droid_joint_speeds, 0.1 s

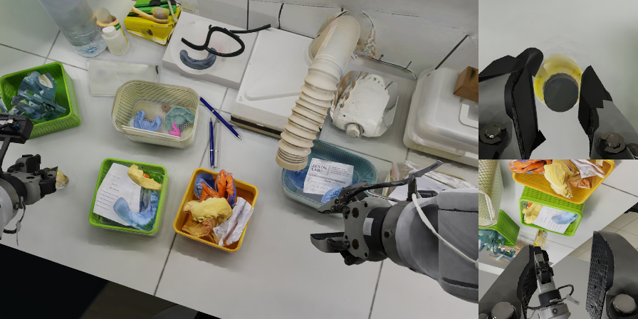R joints 0 -37 7 -125 163 32 -61, 317 -51 243, 7 47 -88, -95 -25 -21, 29. L joints 109 -73 -120 -124 58 -6 -75, 303 436 97, 50 6 -87, 14 -99 1, 19. Camera 210 48 891, 25 7 -97, 26 -97 0

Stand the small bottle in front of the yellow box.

[-0.01, 0.00, -0.01, 0.00, -0.02, 0.00, 0.01, 0.75, -0.03, 0.18, -0.14, -0.22, -0.22, 0.15, -0.32, 1.00]
